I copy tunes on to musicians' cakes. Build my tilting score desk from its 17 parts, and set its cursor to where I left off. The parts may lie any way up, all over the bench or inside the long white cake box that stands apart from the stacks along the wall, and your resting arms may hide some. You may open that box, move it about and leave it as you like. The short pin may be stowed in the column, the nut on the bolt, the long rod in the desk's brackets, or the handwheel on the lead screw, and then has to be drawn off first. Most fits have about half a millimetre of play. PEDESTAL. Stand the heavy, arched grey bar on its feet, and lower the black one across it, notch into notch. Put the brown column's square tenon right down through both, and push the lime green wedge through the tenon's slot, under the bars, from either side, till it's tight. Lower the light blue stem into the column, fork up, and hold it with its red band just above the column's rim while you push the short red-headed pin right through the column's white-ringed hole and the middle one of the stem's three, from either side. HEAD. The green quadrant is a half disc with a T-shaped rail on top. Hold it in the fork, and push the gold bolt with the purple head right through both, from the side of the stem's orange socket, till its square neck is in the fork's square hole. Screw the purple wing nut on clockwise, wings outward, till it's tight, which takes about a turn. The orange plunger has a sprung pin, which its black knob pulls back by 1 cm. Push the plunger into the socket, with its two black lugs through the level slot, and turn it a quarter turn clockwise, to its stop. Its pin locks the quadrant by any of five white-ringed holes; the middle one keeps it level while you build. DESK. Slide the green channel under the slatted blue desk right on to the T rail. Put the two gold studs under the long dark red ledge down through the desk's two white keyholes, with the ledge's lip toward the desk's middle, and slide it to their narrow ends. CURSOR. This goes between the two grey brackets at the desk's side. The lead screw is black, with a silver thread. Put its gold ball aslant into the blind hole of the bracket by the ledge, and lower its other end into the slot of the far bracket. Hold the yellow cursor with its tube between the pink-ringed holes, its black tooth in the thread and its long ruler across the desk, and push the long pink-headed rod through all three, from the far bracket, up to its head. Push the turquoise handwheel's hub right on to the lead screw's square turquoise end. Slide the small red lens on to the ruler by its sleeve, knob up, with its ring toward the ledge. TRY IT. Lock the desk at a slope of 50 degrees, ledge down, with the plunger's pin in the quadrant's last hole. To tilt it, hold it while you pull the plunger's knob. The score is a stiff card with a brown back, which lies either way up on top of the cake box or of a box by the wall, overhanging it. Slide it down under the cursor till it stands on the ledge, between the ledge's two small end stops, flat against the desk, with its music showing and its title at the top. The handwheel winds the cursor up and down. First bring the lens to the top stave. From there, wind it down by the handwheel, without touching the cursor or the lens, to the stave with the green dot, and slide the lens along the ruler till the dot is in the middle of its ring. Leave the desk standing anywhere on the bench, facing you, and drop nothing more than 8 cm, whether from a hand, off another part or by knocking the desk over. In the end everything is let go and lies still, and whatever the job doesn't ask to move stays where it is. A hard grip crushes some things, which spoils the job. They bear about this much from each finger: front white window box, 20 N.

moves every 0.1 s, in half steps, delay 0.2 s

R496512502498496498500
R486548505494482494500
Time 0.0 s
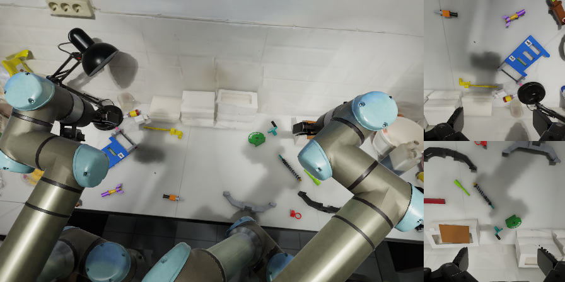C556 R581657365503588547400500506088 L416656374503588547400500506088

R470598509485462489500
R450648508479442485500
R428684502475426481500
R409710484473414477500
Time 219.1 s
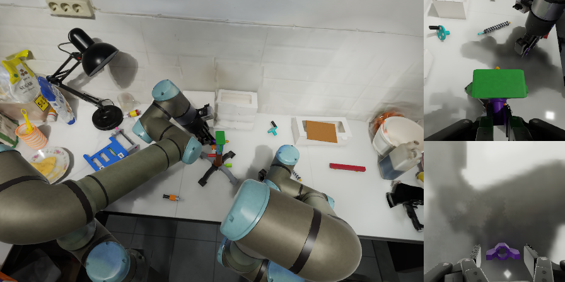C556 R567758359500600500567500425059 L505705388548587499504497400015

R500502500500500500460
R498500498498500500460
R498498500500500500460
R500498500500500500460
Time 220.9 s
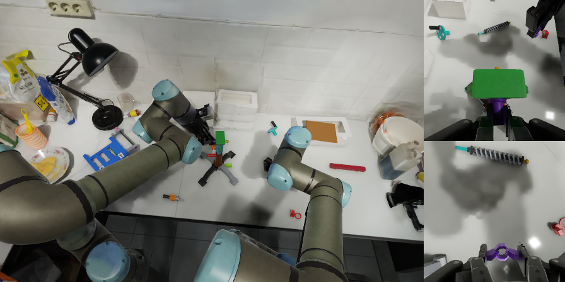C556 R567726358499600500567501426042 L505705388548587499504497400015

R500378500
R500378500
R500378500
R500378500
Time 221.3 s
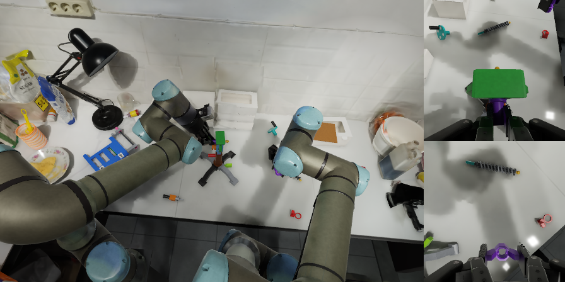C556 R567703358499600500567501426042 L505705388548587499504497400015

R500378500
R500378500
R500424502
R500470502
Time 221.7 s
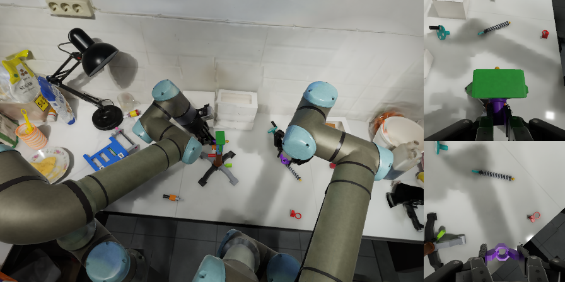C556 R567680358499600500567501426042 L505705388548587499504497400015

hold
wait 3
R494508502496502504490
R476530505489506517490
R450558506476514535490
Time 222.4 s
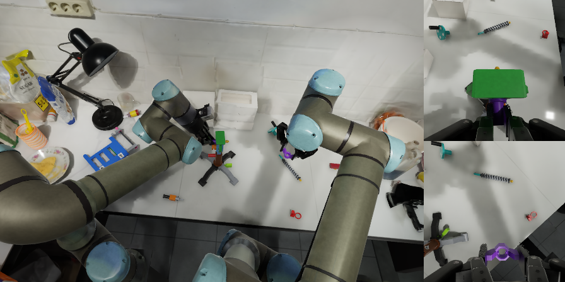C556 R567677358499600500567501426042 L505705388548587499504497400015

R424578510465522554490
R405582513451532568490
R391574517442542577490
R387556528432552579490
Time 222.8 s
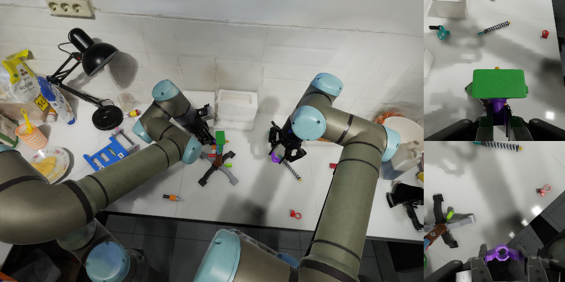C556 R554690360468593482557503418042 L505705388548587499504497400015

R392538543424560580490
R409522563418564574490
R430516580413564568490
R455516592413560560490
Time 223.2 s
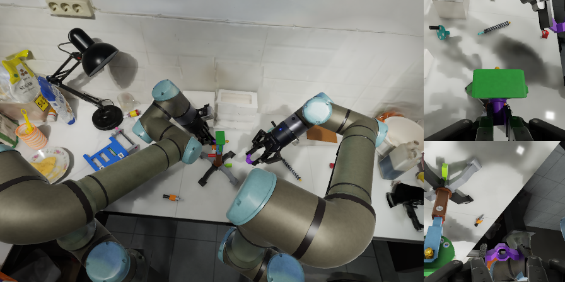C556 R534698367420550468526482405042 L505705388548587499504497400015

R475522595418554550490
R490528589430546540490
R500528572445534529490
R502520546465522518490
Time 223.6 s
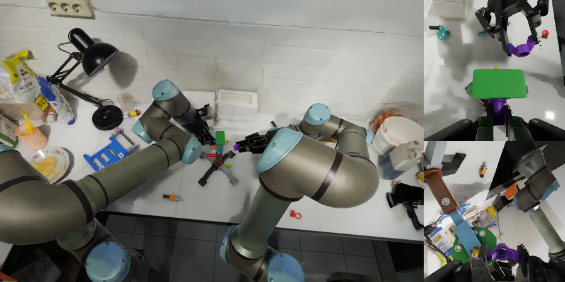C556 R528702384401506486507440420042 L505705388548587499504497400015

R503508520484508507490
R502502504
hold
hold
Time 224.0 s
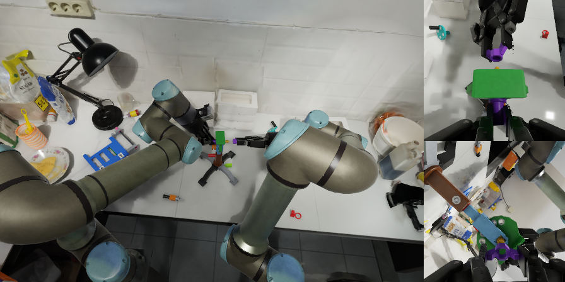C556 R528704389400497495505429430042 L505705388548587499504497400015

hold
R500500500544502502490
R500500500588504504490
R500500500620504506490
R502498500618504506490
R500498500618504506490
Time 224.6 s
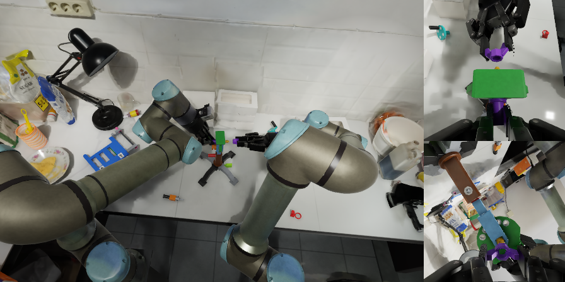C556 R528705389400497496505466406042 L505705388548587499504497400015

R500500500618504504490
R500500502618504504490
R500500502618504504490
R500498500618502506490
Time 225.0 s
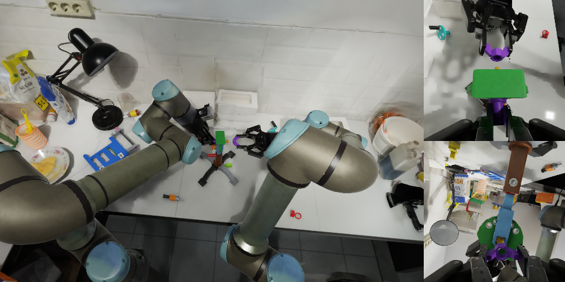C556 R528705389400497496503540409042 L505705388548587499504497400015

R500500500618502506490
R500500500618502506490
R500500500618504506490
R500500500618504504490
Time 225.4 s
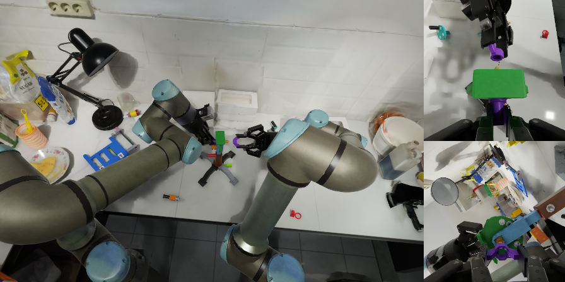C556 R528704389400497495499593463042 L505705388548587499504497400015

R500500500618504504490
R498500500618504504490
R498498498618504506490
R498498498618504506490
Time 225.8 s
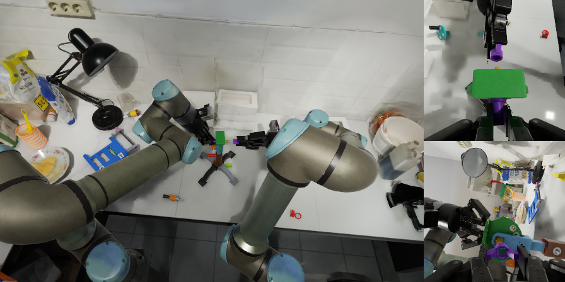C556 R528705389400497496496593537042 L505705388548587499504497400015

R500498500620504506490
R500498500574502502490
R500498500532500500490
hold
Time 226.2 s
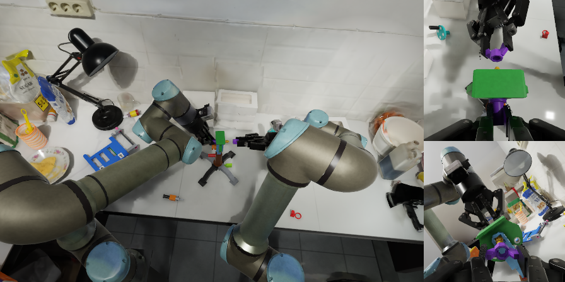C556 R528705389400497496495546589042 L505705388548587499504497400015

hold
hold
hold
R498500500
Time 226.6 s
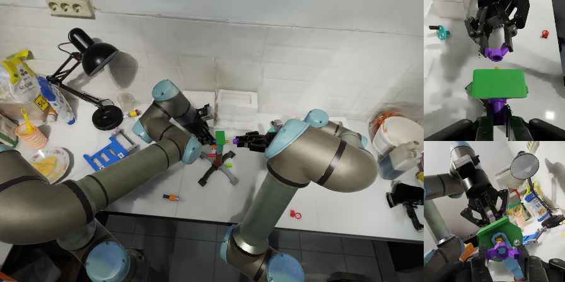C556 R528704389400497495495546589042 L505705388548587499504497400015

R496498500
R494498500
R494498500
R494500498
R494500498
R494500498
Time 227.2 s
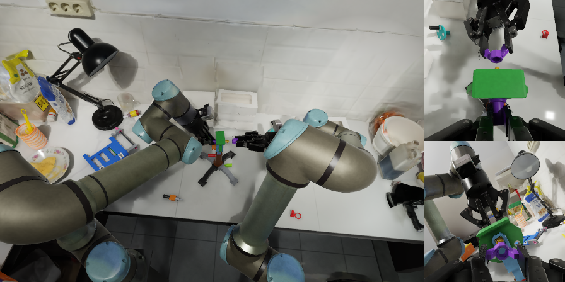C556 R527704389400497495494546589042 L505705388548587499504497400015

R496498500500500498490
R496498500
R496500500
R494500500
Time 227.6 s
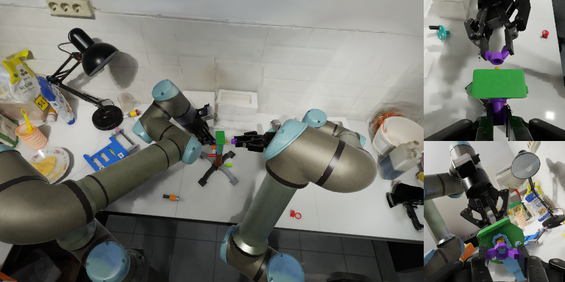C556 R526704389400498495495546589042 L505705388548587499504497400015

R494500500
R494498500
R494500498500500498490
R494500498
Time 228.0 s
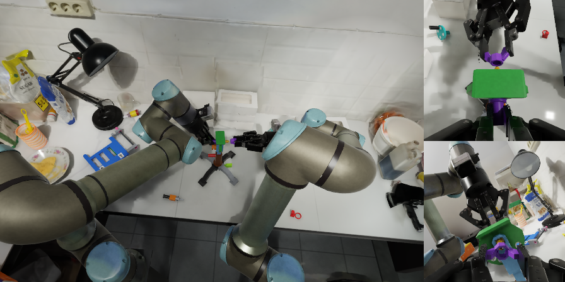C556 R525704389400498495495546589042 L505705388548587499504497400015

R496500498
R496500500
R494500500
R494500500
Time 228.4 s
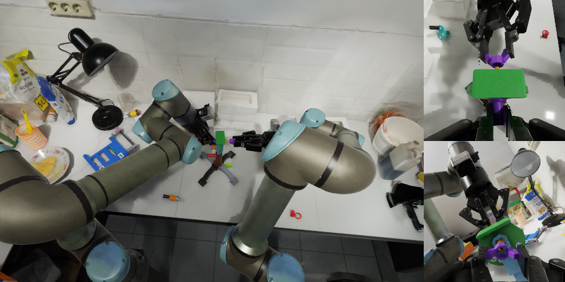C556 R524704389400499495495546589042 L505705388548587499504497400015

R494500500
R494500498
R494500498
R496500498
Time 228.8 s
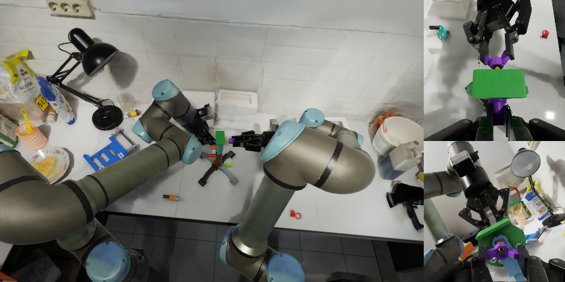C556 R523704389400499495495546589042 L505705388548587499504497400015

R496500500
R494500500
R494500500
R494500500
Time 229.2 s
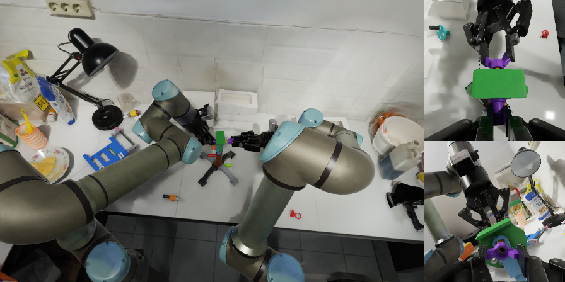C556 R522704389400499495495546589042 L505705388548587499504497400015

hold
R496500500
R496500500
hold
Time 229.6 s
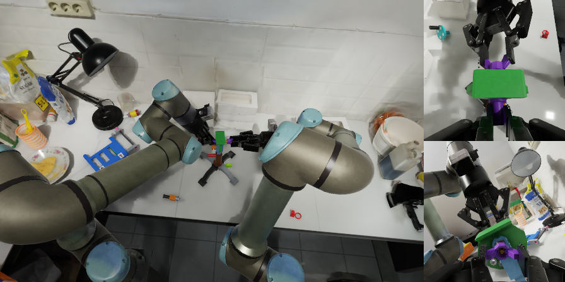C556 R522704389400499495495546589042 L505705388548587499504497400015

R498500500
R496500500
hold
R496500500
R498500498
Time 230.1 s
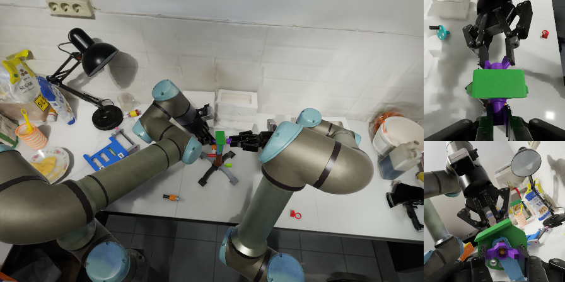C556 R521704389400499495495546589042 L505705388548587499504497400015

R496500498
R496500500
hold
hold
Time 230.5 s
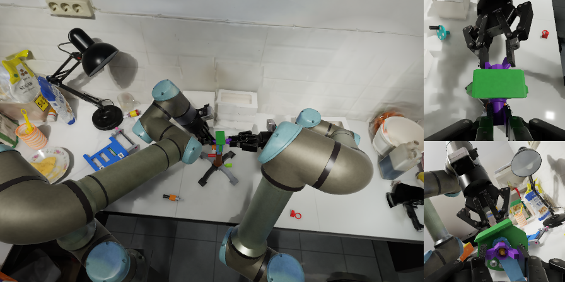C556 R520704389400499495495546589042 L505705388548587499504497400015

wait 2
R500500500454500498490
R500500500410500494490
R500500500376500494490
R500500500376498494490
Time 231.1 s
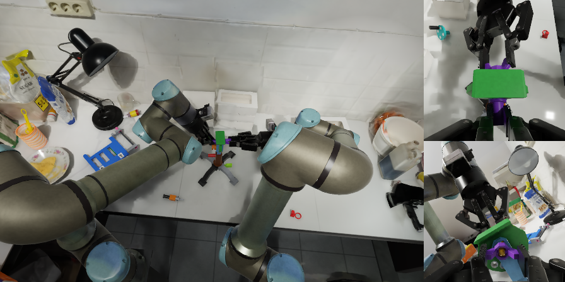C556 R520704389400499495496567574042 L505705388548587499504497400015

R502500500376498494490
R502500500376498494490
R500500500378500494490
R500500500378500494490
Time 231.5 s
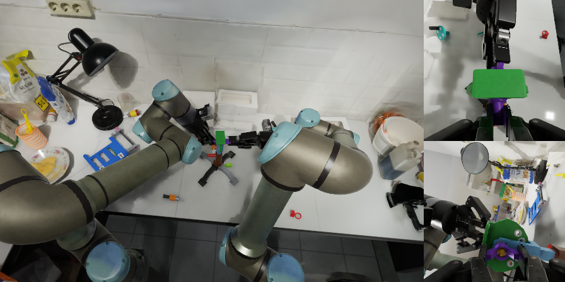C556 R520704389400499495499600503042 L505705388549587499503497400015

R498500500378500494490
R498500500376500494490
R498500500376500494490
R498500500378498494490
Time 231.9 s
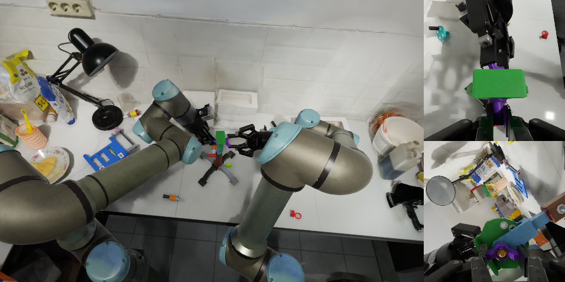C556 R519704389400499495502572431042 L505705388549587499503497400015

R496500500378498494490
R496500500378498494490
R496500500376500494490
R496500500376500494490
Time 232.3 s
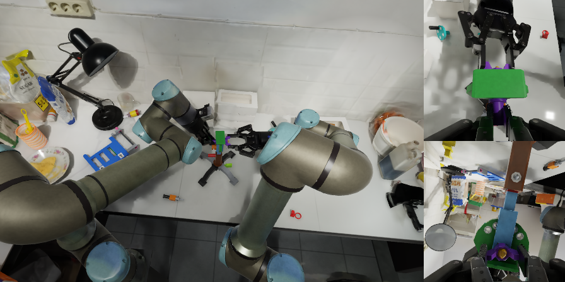C556 R519704389400499495505501400042 L505705388548587499504497400015

R496500500376500494490
R498500498378498494490
R498500498424498498490
R498500498468500500490
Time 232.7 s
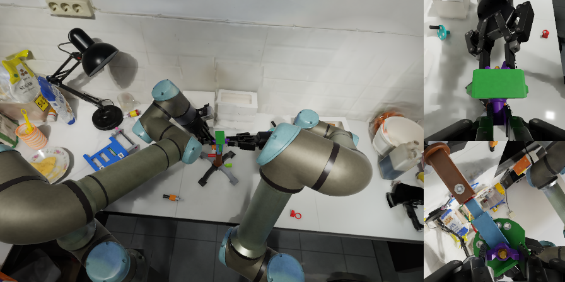C556 R518704389400499496504429430042 L504705388548588499504497400015

hold
hold
hold
hold
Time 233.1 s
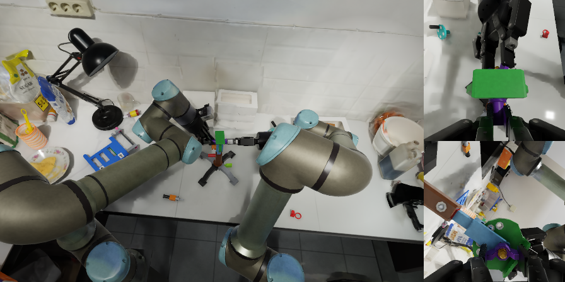C556 R518704389400499496504420440042 L504705388548588499504497400015

R502500500
R504500500
R506500500
R506500500
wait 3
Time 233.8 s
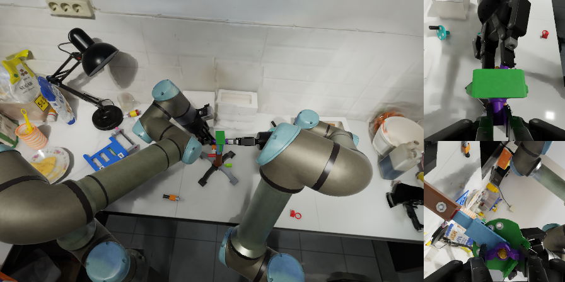C556 R519704389400499496504420440042 L505705388549587499503497400015

hold
R502500502486500499490
R500500502474500499490
R498500502464500498490
R498500500464500498490
R498502500464500498490
R496500500464500500490
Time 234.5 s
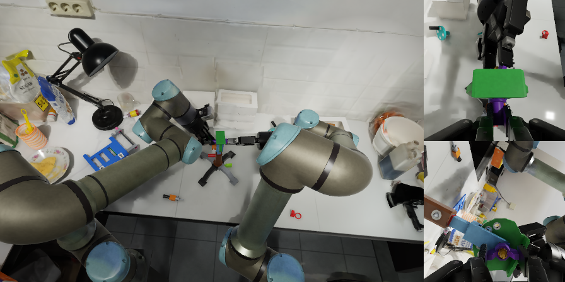C556 R518704389400499496503410457042 L505705388549587499503497400015

R496500500464500500490
R494500498464500500490
R496500498464498498490
R498500498464498498490
